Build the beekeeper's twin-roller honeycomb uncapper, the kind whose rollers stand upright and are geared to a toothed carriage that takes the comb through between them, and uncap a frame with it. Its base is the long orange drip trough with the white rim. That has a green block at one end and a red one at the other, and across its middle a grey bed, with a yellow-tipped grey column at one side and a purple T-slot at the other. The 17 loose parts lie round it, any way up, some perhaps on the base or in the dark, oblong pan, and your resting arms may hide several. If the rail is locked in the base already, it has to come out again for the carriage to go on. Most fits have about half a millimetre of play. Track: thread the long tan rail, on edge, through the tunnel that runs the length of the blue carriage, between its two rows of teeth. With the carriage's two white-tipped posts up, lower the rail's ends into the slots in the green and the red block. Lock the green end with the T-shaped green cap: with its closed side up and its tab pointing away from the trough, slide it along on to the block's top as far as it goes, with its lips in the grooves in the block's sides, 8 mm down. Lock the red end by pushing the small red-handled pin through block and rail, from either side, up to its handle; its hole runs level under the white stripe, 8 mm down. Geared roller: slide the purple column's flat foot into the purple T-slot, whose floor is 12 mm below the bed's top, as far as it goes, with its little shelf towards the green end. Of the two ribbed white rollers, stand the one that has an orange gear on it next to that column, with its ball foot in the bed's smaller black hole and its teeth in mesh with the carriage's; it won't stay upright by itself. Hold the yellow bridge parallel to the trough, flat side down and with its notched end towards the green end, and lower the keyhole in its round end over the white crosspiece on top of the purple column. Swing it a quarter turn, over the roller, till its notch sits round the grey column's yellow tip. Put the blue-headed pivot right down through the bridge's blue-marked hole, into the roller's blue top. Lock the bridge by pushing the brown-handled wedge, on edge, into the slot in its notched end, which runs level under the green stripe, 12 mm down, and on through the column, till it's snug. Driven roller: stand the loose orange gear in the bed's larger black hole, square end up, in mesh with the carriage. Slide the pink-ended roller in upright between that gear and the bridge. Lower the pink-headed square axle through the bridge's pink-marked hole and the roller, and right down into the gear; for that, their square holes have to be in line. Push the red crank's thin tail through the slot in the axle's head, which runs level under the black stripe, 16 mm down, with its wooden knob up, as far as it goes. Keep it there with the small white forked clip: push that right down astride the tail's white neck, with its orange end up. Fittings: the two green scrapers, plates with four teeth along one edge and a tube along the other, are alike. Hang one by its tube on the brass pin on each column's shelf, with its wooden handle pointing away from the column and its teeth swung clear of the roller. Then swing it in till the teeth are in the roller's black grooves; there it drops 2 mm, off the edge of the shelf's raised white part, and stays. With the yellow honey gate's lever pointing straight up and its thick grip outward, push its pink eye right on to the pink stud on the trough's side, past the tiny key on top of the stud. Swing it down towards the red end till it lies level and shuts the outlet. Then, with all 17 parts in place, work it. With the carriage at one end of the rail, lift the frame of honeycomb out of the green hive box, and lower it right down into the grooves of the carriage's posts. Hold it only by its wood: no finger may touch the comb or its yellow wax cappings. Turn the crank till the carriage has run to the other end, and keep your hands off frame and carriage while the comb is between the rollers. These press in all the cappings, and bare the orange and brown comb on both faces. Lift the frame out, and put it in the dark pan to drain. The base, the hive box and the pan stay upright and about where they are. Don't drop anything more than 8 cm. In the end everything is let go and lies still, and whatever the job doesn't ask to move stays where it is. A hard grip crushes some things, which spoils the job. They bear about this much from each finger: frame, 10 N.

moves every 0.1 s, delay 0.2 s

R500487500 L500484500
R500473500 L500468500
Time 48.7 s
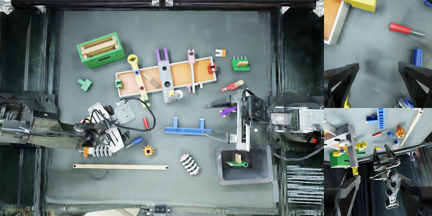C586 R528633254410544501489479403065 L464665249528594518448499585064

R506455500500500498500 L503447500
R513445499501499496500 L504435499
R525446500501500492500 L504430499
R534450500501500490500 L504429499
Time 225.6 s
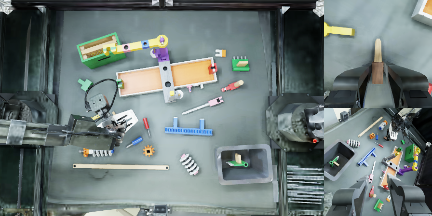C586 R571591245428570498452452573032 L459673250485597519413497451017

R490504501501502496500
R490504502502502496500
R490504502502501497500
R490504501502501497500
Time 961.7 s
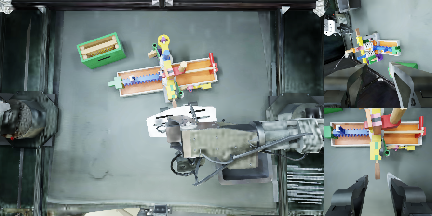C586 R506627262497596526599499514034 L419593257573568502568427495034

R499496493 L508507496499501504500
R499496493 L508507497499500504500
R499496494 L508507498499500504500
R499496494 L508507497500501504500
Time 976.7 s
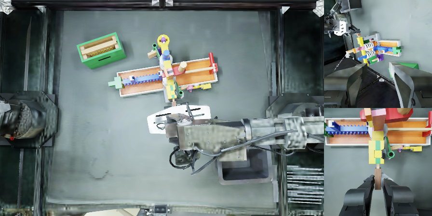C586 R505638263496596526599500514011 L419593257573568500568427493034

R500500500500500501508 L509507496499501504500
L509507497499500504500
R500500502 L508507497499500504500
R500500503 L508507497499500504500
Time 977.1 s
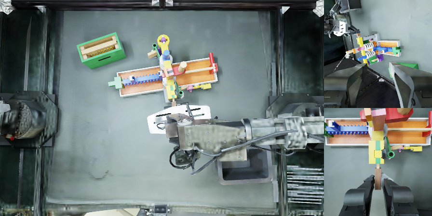C586 R505638263496596526599500515011 L419593257573568501568427494034

R499500505 L508507497499500504500
R499500506 L508507496499501504500
R499500506 L508507496499501504500
R498500505 L508507497499501504500
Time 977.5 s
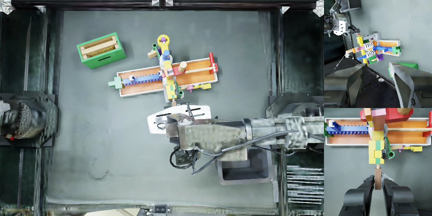C586 R505638263496597526599500515011 L419593257573568502568427495034

R498500505 L508508497500500505500
R499500506 L508507498499499504500
R499500505 L508507496499501504500
R499500505 L508508497500501505500
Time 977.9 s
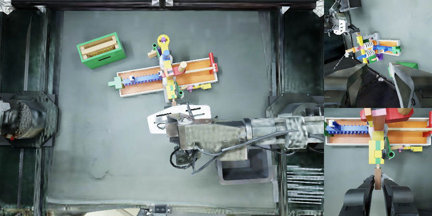C586 R505638263496597526599500515011 L419593257573568502568427495034

R499500505 L508508498500500505500
R499500506 L508507497499500504500
R500500500 L508507497499500504500
L508508497499500505500
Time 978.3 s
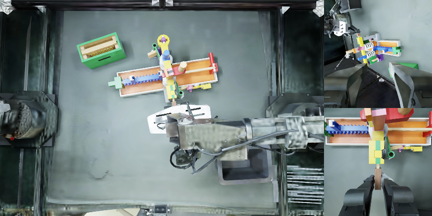C586 R505638263496597525599500515011 L419593257573568501568427494034

L508508497499500505500
L508507497499500504500
R499499502 L508507498499500504500
R499499504 L508507497500500504500
R499499504 L508508498500500505500
R499499503 L508508496500501505500
R499499503 L508508497499500505500
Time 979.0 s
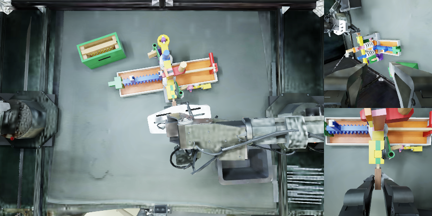C586 R505638263496597525599500515011 L419593257574568501568427494034

R499499503 L508508497499500505500
R499499503 L508508497499501505500
R499499503 L508507497499500504500
R499499503 L508507498499499504500
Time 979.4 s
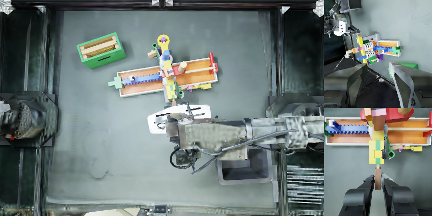C586 R505638263496597525599500515011 L419593257573568501568427493034

R499499503 L508507496499501504500
R499499503 L508507496500501504500
R499499503 L508507497499500504500
R499500503 L508508496499501505500
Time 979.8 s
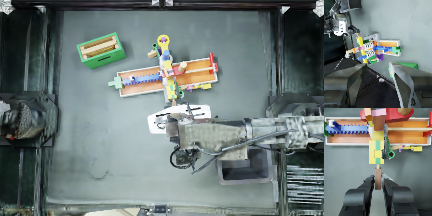C586 R505638263496597525599500515011 L419593257573568502568427495034

R499500503 L508508496499501505500
R499499503 L508507497499500504500
R499500503 L508507498499500504500
R499500503 L508507497500500504500
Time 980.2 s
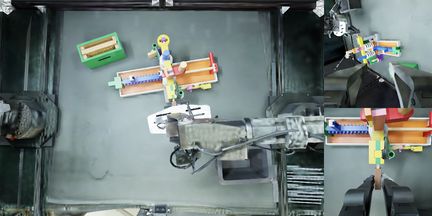C586 R505638263496597525599500515011 L419593257573568501568427494034

R499499503 L508507498500500505500
R499499503 L508508496499501505500
R499499503 L508507497499500504500
R499500503 L508507498499500504500
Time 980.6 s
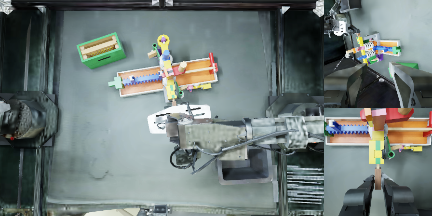C586 R505638263496597525599500515011 L419593257573568501568427494034

R499500503 L508507497499500504500
R499500503 L508507498499500504500
R499500503 L508508497499500505500
R499500503 L508507498499500505500
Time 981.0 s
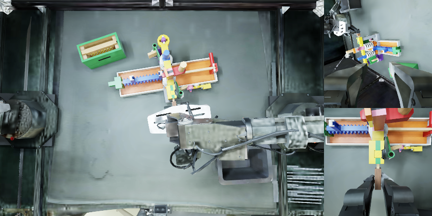C586 R505638263496597525599500515011 L419593257573568501568427494034

R499500503 L508507497500500504500
R499500503 L508507498500500504500
R499500503 L508507496500501504500
R499500503 L508508497499501505500
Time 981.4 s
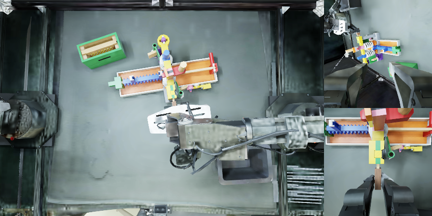C586 R505638263496597525599500515011 L419593257574568501568427494034

R499500503 L507508497499500505500
R499500503 L507507498499499504500
R499500503 L508507496499500504500
R499499503 L508507496499501504500
